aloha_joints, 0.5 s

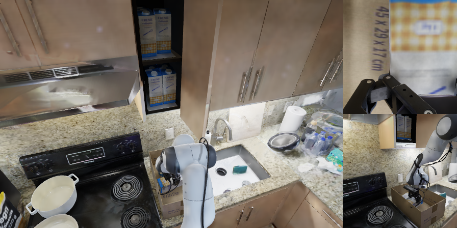R joints -4 38 3 -118 15 156 62, 577 6 17, -1 14 -99, 97 22 3, 67. Camera -253 157 1198, 81 -15 -57, -18 -98 -1
[-0.070, 0.668, 0.059, -2.060, 0.267, 2.730, 1.088, 0.78]

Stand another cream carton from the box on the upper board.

[-0.065, 0.537, 0.036, -2.091, 0.246, 2.636, 1.110, 0.33]
